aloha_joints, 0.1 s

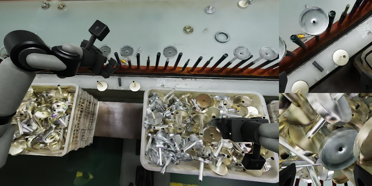R joints -47 105 -63 -136 -79 -40 -23, 331 -304 185, 25 1 -97, -8 100 -1, 73. L joints -30 52 -17 -125 73 74 11, 533 152 272, 47 -33 -82, -57 -82 0, 89. Torso joints 706. Base. Camera 290 -8 651, 30 8 -95, 7 -100 -7
[-0.526, 0.900, -0.294, -2.181, 1.279, 1.285, 0.189, 0.99, -0.816, 1.824, -1.102, -2.375, -1.387, -0.699, -0.407, 0.81, 0.706, 0.000, 0.000, 0.000]

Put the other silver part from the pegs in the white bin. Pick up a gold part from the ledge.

[-0.526, 0.899, -0.313, -2.181, 1.262, 1.280, 0.189, 0.51, -0.839, 1.835, -1.102, -2.386, -1.361, -0.719, -0.408, 0.82, 0.706, 0.000, 0.000, 0.000]
